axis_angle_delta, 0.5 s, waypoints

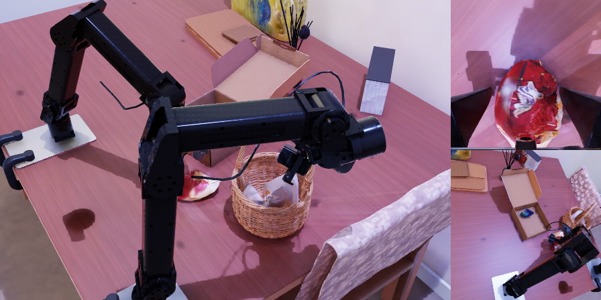R 351 -253 259, 32 80 -50, 65 20 74, 51. L 175 -24 16, -4 -5 -100, 59 81 -6, 87. Camera -141 -849 854, 37 67 -64, 87 -49 0

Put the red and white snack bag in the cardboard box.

right position: 0.0 0.0 -0.1; rotation: 0.94 0.22 0.26 0.1; gripper: 5.0
left position: 0.2 0.0 -0.2; rotation: 0.47 -0.40 0.78 0.6; gripper: 8.1
